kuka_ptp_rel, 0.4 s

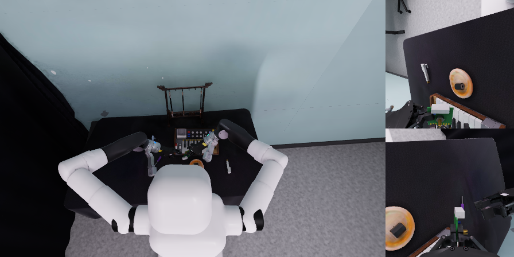R joints 84 36 -100 -76 13 -49 43, 409 -3 178, -23 74 -64, 30 68 67, 3. L joints -106 54 123 -102 21 -37 -12, 400 75 192, 7 -70 -71, 4 71 -70, 48. Camera -148 -30 1257, 57 1 -82, -1 -100 -1

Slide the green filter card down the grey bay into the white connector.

R: GRIP(0.0)
L: PTP_REL {A1 1.07, A2 -1.26, A3 -1.50, A4 1.60, A5 0.38, A6 -4.30, A7 1.46}
L: GRIP(48.1)
